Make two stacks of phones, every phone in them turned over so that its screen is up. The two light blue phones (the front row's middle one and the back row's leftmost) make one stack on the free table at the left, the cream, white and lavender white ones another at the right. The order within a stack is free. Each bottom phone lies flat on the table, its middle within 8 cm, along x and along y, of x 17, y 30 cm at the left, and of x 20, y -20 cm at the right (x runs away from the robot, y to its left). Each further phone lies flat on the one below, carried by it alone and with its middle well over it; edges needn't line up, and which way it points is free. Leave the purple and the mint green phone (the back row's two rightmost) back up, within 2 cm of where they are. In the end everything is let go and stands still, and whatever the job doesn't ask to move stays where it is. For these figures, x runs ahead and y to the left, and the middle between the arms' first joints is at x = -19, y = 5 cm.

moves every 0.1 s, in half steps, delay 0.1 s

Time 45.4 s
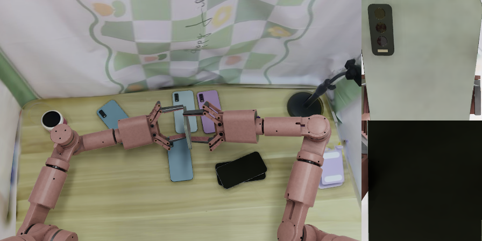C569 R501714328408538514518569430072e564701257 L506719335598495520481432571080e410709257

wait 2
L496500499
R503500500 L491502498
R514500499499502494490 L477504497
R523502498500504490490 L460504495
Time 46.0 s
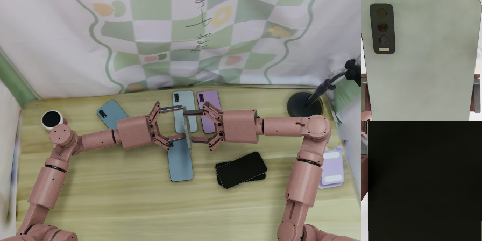C569 R502714328409539514519568429072e565701257 L504719335598494520481432571080e409710256

R544508487500506472490 L446506497501498506500
R563516480497510453490e522508508 L439506499501496508500
R567518478498514446490e521502512 L446504500502496510500
R568522473499514442490 L456504503502496510500
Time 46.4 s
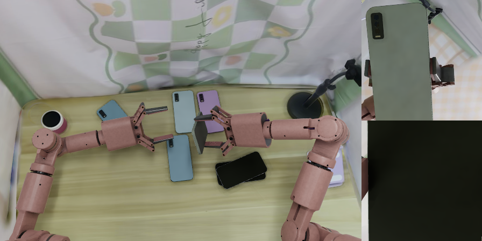C569 R514718324427566519533558425072e567702258 L492720334597499522483431570081e404713252

R564524472499514442490 L466500506502496510500
R561526470499512442490 L471502507502496510500
R560528471497512441490 L475500508504496511500
R558532470497514441490 L479500506502496510500
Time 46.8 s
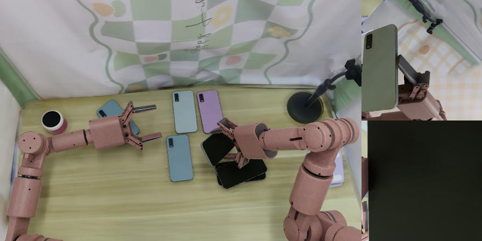C569 R528724317466591522547537420072e568699261 L485720336596506526487428568081e400714250

R555538470497512443490 L482500506502496510500
R557542469496512442490 L484502507502496510500
R554552469497512443490 L486500507502496510500
R547562471498510446490 L488498508502496510500
